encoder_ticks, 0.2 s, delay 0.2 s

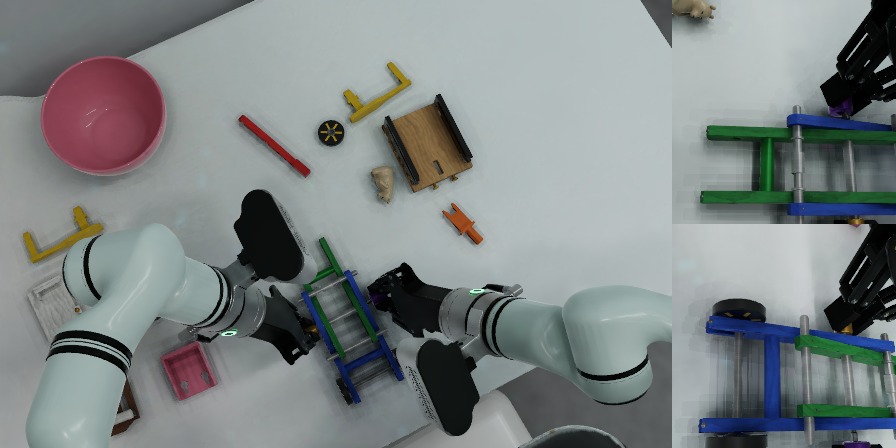R joints 13 99 -158 -101 -7 45 -5, 267 -77 26, 47 34 -82, 87 -2 50, 16. L joints -57 -115 121 36 102 71 -116, 271 21 28, -26 -35 -90, -96 1 27, 11. Camera 171 35 949, 21 -11 -97, -47 -88 0
2198,3172,246,898,1965,2564,1987,16,1404,739,3430,2459,3210,2855,727,11

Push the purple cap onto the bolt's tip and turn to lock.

2246,3154,253,890,2054,2583,1978,0,1450,758,3456,2564,3249,2835,668,0
